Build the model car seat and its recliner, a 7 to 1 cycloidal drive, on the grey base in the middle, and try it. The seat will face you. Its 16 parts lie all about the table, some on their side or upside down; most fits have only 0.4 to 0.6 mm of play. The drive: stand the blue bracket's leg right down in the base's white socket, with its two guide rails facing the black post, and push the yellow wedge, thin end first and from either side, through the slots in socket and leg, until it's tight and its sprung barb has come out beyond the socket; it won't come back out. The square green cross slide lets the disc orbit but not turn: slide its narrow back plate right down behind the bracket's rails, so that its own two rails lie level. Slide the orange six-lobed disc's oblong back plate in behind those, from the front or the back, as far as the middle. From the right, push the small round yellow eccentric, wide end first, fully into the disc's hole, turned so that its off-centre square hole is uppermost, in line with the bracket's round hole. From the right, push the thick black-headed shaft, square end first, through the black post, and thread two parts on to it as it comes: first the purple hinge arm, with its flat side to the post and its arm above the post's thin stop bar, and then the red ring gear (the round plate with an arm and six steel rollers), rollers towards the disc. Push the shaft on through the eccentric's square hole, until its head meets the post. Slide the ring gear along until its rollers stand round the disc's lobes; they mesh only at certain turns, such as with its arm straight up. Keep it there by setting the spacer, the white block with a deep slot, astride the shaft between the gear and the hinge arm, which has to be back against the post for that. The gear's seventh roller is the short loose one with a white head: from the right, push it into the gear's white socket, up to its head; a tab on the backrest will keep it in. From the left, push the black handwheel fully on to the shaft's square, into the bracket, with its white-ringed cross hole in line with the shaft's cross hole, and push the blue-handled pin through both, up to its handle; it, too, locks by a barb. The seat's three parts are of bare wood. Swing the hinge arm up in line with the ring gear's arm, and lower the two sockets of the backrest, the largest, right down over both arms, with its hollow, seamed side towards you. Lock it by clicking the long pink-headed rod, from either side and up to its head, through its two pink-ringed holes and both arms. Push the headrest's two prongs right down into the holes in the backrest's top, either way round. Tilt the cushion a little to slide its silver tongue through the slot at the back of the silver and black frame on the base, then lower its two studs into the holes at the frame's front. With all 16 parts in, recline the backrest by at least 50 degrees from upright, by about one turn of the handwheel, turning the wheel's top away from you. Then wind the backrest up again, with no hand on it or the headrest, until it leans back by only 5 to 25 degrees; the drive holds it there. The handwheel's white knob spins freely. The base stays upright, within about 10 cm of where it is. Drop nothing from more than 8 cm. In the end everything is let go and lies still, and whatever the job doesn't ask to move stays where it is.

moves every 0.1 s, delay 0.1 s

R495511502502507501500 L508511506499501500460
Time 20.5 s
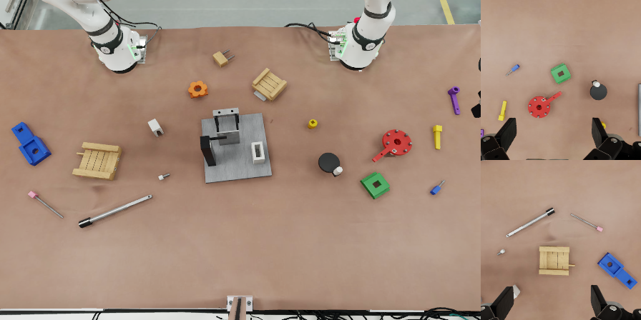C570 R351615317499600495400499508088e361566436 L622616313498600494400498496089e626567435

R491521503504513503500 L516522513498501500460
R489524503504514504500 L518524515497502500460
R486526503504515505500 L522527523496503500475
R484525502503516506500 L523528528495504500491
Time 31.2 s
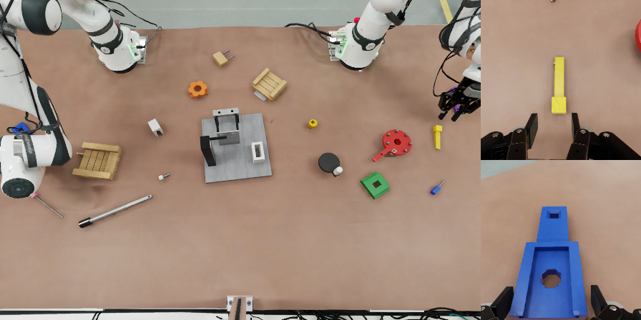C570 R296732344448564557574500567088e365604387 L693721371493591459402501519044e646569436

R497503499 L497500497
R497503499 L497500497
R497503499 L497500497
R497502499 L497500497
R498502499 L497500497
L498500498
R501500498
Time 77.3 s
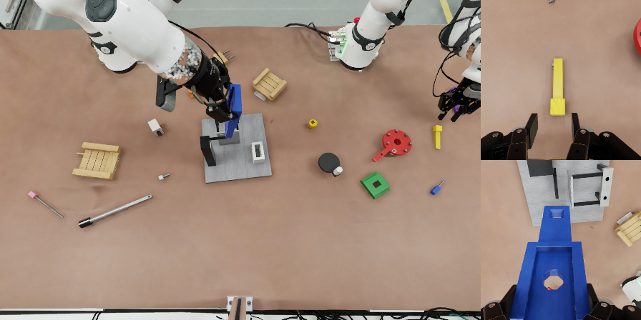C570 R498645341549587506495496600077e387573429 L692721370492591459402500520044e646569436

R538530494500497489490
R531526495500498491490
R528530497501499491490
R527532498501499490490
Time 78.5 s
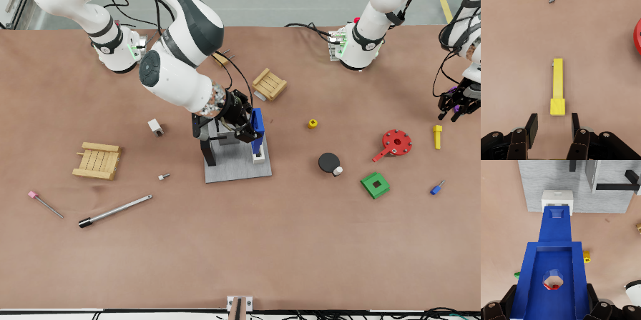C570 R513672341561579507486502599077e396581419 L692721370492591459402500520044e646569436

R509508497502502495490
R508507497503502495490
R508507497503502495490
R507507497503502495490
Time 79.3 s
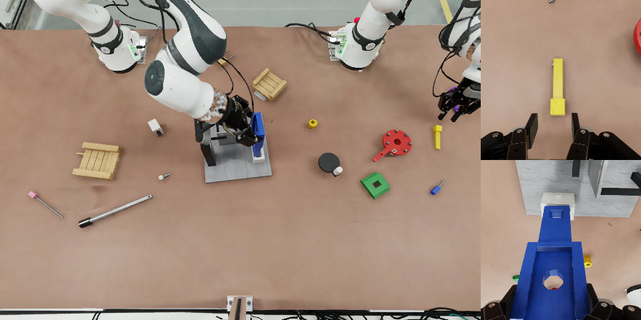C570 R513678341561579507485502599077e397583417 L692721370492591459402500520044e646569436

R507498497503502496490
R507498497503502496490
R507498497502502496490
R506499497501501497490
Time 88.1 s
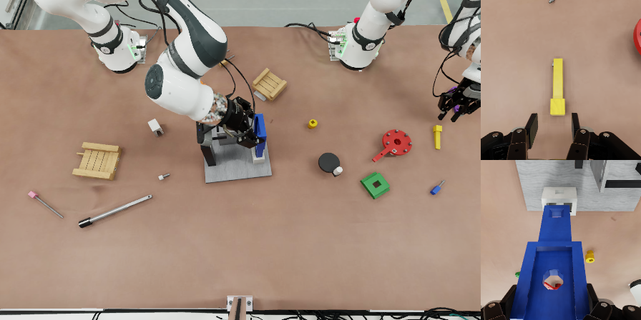C570 R515678339564577507488502599077e398584416 L692721370492591459402501520044e646569436

R499498503
R498498503
R498498502
R498498502
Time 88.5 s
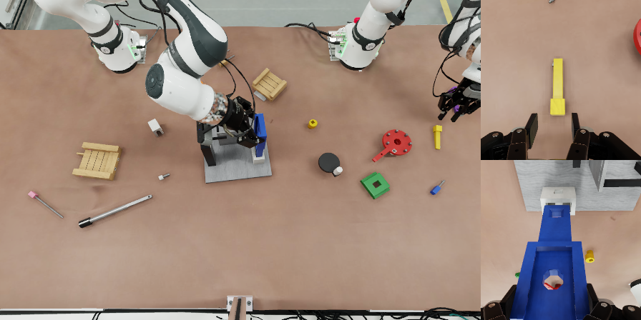C570 R515678340564577507488501599077e398584416 L692721370492591459402501520044e646569436

R498498502
R498498501
R498498501
R498498501
R498499500
R498499500
R498500500
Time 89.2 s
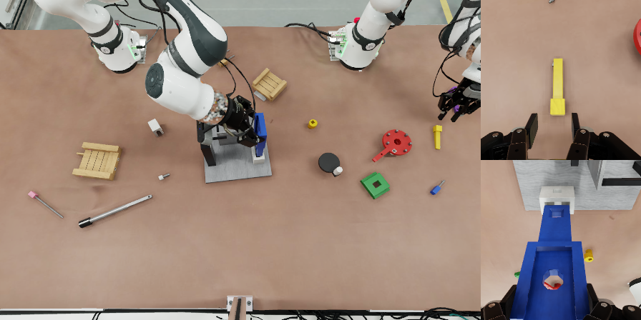C570 R515677340564577507488501599077e397584417 L692721370492591459402501520044e646569436

R498501500
R498501500
R498501501
R498501501
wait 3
R499501501
R499501501
R499501501
R499501501
R500501500
hold
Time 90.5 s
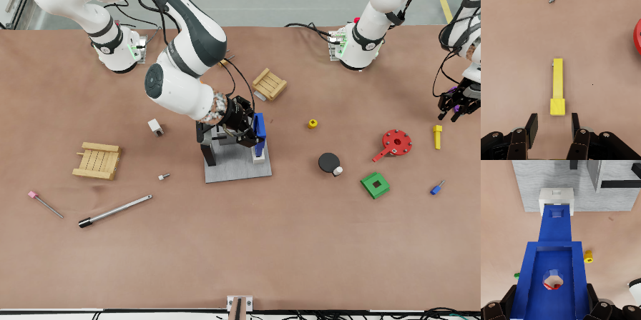C570 R515678340564577508488500599077e397584417 L692721370492591459402501520044e646569436

hold
hold
hold
hold
hold
R501501499
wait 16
R501502500
R501503500
R501503500
R501504499
R501504499
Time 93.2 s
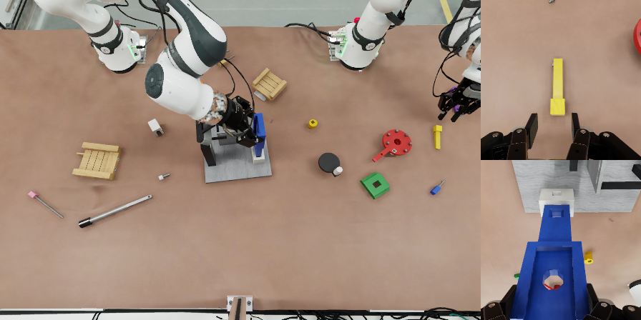C570 R514678340563577507488501599077e397584417 L692721370492591459402501520044e646569436

R501504499
R502504499
R502505499
R502506499
R501507499
R501507499
R501507499
R501507499
R501507499
R501507499
R501507499
R502507499
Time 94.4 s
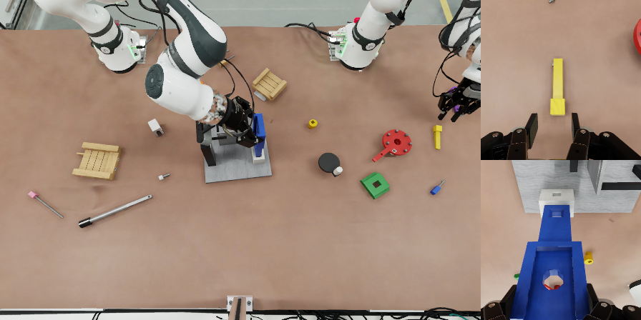C570 R514679340564577507488501599077e397584416 L692721370492591459402501520044e646569436

R501507499
R501505499
R501497499
R501488500
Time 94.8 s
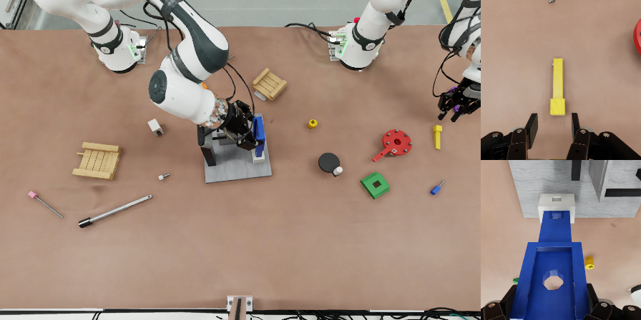C570 R514684340563577507488501599077e398585415 L692721370492591459402501520044e646569436

R502485500
R502485500
R502494500
R501503500500500501490
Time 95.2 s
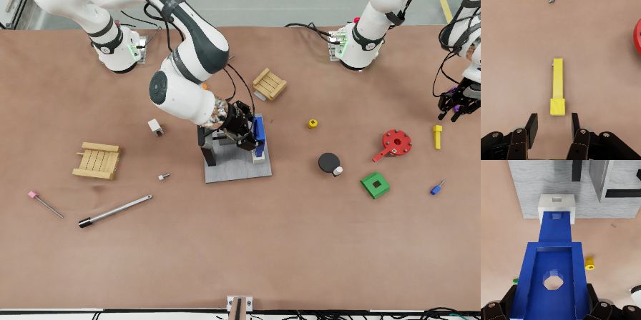C570 R514684340563577507488501599077e399586415 L692721370492591459402501520044e646569436

R500509500
R500514500
R500518500
R500521500
R500523500
R500525500
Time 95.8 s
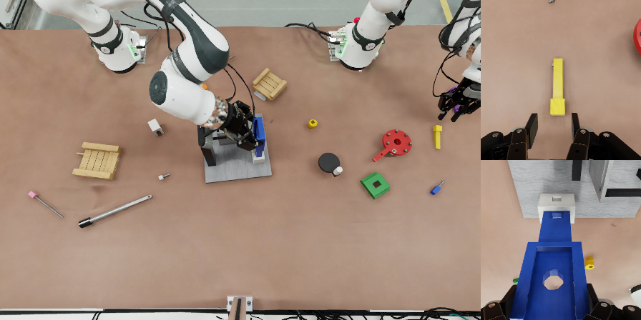C570 R514684340563577507488500599077e399586415 L692721370492591459402501520044e646569436

R500525500
R501522500
R501520501
R501520501
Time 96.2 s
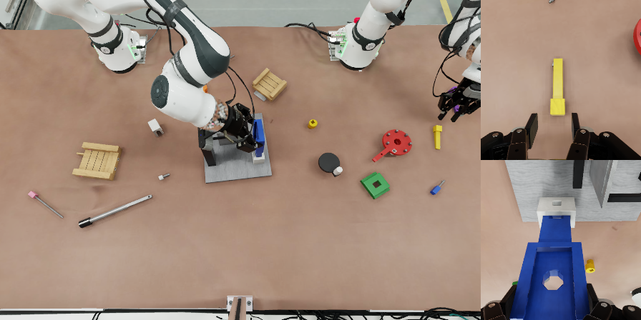C570 R514687340563577507488500599077e399587414 L692721370492591459402501520044e646569436

R501518501
R501517501
R501517501
R501516501
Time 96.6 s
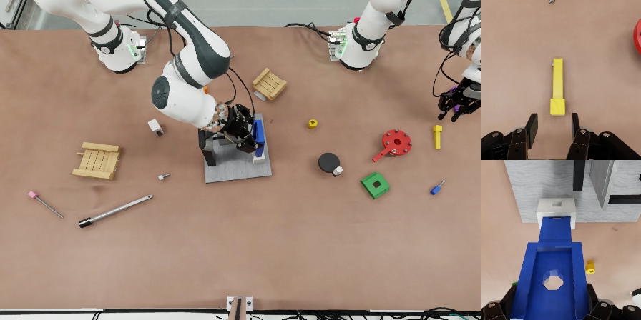C570 R514688340563577507488500599077e400587414 L692721370492591459402501520044e646569436

R501515501
R501511501
R500505500
R500502500
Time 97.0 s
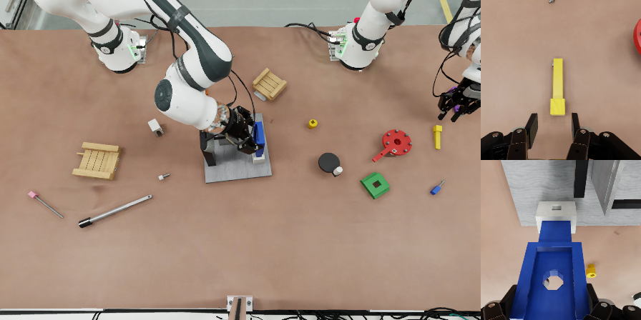C570 R515691340563578507488501599077e400588413 L692721370492591459402501520044e646569436

R500503500
R500502500
R500502500
R500502500
R500502500
R500502500
R500502500
R500502500
R500502500
R500501500 L499507498
R500499500500500499490 L497514496
L497520494
L497524491
